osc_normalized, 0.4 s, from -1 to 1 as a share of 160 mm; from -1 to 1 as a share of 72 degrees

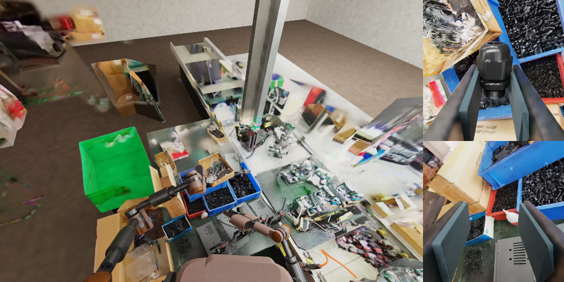R 442 -10 249, 55 73 -41, 46 -67 -58, 35. L 591 125 301, 43 -16 -89, -90 -6 -42, 19. Camera -60 61 1315, 70 3 -71, 5 -100 0

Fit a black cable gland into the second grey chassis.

[0.022, 0.038, 0.007, 0.000, 0.000, 0.000, 0.10, -0.206, -0.112, -0.109, -0.014, -0.205, -0.362, 0.66]
